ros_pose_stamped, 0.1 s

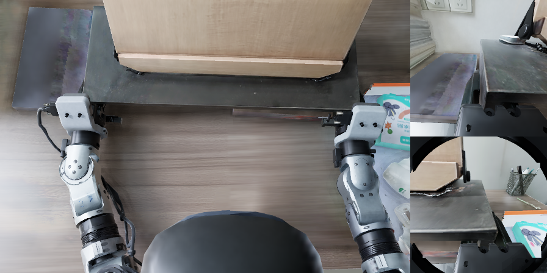R 364 -223 55, 99 -2 -10, -2 -100 1, 13. L 374 233 53, 100 -3 -9, -3 -100 2, 15. Camera 106 29 712, 24 0 -97, 2 -100 0
right_pose: {position: {x: 0.3641, y: -0.2228, z: 0.0550}, orientation: {x: 0.741, y: -0.005, z: 0.671, w: 0.008}}
right_gripper: {position: 0.0128}
left_pose: {position: {x: 0.3736, y: 0.2329, z: 0.0525}, orientation: {x: 0.738, y: -0.003, z: 0.674, w: 0.018}}
left_gripper: {position: 0.0146}

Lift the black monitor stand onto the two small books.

right_pose: {position: {x: 0.3643, y: -0.2221, z: 0.0722}, orientation: {x: 0.741, y: -0.006, z: 0.671, w: 0.006}}
right_gripper: {position: 0.0000}
left_pose: {position: {x: 0.3736, y: 0.2330, z: 0.0658}, orientation: {x: 0.738, y: -0.001, z: 0.674, w: 0.020}}
left_gripper: {position: 0.0000}
